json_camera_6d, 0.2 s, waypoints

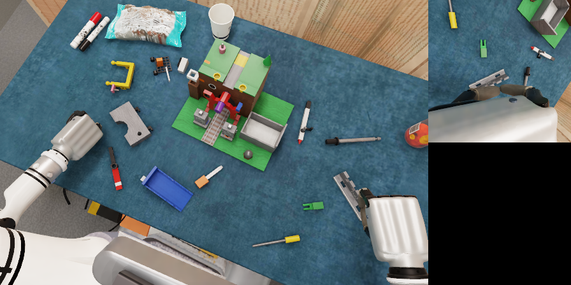R 297 129 569, -5 -8 100, -13 -99 -8, 0, tips -4 84 121, -1 111 126, -9 86 77, -27 86 72, -46 90 69. L -368 -34 794, -41 -24 88, 76 -62 19, 13, tips -2 77 132, 0 115 139, 10 86 85, 28 87 81, 46 93 78. Camera 767, 0 -30 -95
{"right": {"position": [0.297, 0.129, 0.569], "rotation": [-0.990, 0.132, -0.044, -0.128, -0.988, -0.083], "gripper": 0.000, "thumb": [-0.004, 0.084, 0.121], "index": [-0.001, 0.111, 0.126], "middle": [-0.009, 0.086, 0.077], "ring": [-0.027, 0.086, 0.072], "little": [-0.046, 0.090, 0.069]}, "left": {"position": [-0.368, -0.034, 0.794], "rotation": [-0.497, -0.750, -0.437, 0.765, -0.616, 0.188], "gripper": 0.013, "thumb": [-0.002, 0.077, 0.132], "index": [0.000, 0.115, 0.139], "middle": [0.010, 0.086, 0.085], "ring": [0.028, 0.087, 0.081], "little": [0.046, 0.093, 0.078]}}

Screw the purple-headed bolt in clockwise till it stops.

{"right": {"position": [0.297, 0.129, 0.569], "rotation": [-0.990, 0.131, -0.044, -0.127, -0.988, -0.083], "gripper": 0.000, "thumb": [-0.004, 0.084, 0.121], "index": [-0.001, 0.110, 0.126], "middle": [-0.009, 0.086, 0.077], "ring": [-0.027, 0.086, 0.072], "little": [-0.046, 0.090, 0.069]}, "left": {"position": [-0.367, -0.030, 0.801], "rotation": [-0.498, -0.751, -0.435, 0.764, -0.617, 0.190], "gripper": 0.000, "thumb": [-0.002, 0.077, 0.132], "index": [0.000, 0.115, 0.139], "middle": [0.010, 0.086, 0.085], "ring": [0.028, 0.087, 0.081], "little": [0.046, 0.093, 0.078]}}
